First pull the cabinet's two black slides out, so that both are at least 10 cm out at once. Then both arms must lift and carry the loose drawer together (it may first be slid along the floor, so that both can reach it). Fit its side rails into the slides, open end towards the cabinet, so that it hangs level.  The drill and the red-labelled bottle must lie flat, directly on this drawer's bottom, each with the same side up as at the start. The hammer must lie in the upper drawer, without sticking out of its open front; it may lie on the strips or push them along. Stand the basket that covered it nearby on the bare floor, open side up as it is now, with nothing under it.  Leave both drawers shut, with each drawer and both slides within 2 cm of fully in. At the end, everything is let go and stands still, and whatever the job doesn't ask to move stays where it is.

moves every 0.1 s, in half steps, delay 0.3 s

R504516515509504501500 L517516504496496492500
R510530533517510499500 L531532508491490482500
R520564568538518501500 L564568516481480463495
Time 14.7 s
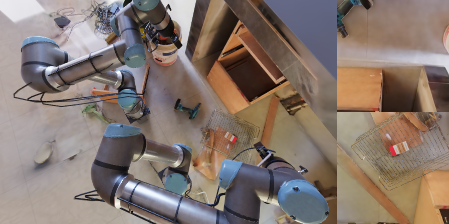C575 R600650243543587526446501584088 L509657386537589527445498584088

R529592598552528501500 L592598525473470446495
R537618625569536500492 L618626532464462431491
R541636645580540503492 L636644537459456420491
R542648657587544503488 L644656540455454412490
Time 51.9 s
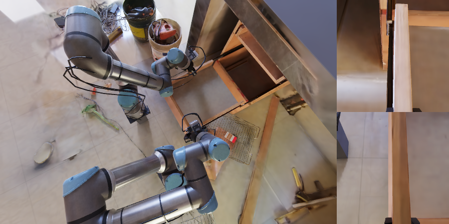C575 R533703275485593535587496549018 L546722385548584526550497414019

R518496509 L515498510
R511496505 L510498507
R506496502 L505498503
R504498501
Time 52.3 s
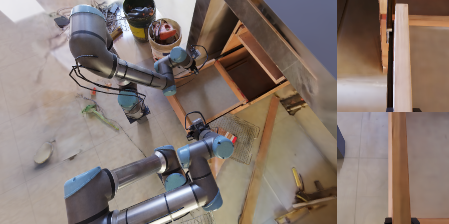C575 R536703277485593535587496549018 L549722387548584526551498414019

hold
hold
hold
hold
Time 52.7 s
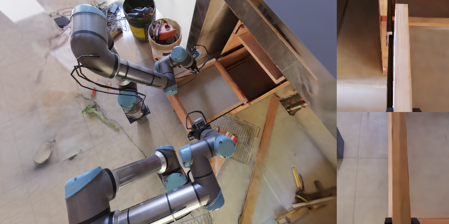C575 R537703278485593535587496549018 L550722388548584526551498414019

hold
R501498503 L504502505
R506496506 L507502507
R511496509 L512502511
R512496511 L516500513
R516496513 L517500514
R517498511 L519500515
R513498509 L516500513
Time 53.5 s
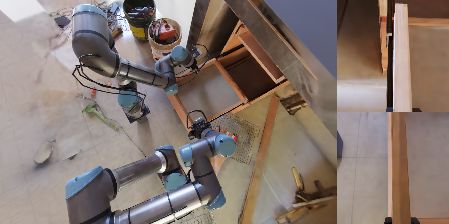C575 R538702279485593535587496549018 L551722388548584526551497414019

R508500506 L512500508
R503500502 L506498506
L502498504
hold
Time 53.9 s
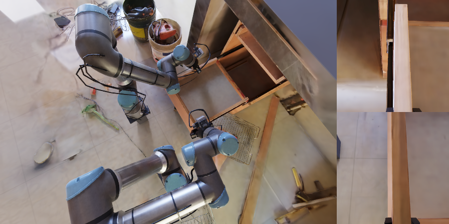C575 R540702280485593535587495549018 L553722390548584525550497414019

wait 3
R502500501 L505500503
R507500504 L508500506
R516500508 L518502509
R523500513 L523500513
R531500515 L531500518
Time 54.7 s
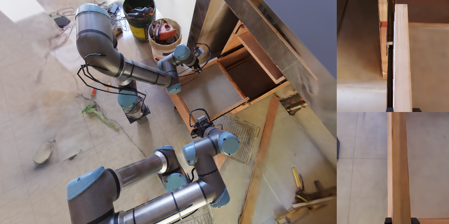C575 R541702280486593535587495549018 L554722390548584525550497414019

R536500519 L536500522
R539500521 L541500522
R542502523 L542500523
R542502523 L544500524
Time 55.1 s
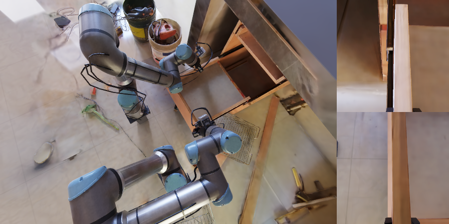C575 R543702282485593535587495549018 L556722392548584526551498414019

R542502523 L544500524
R544500524 L544500524
R544500524 L544500524
R544500524 L544500524
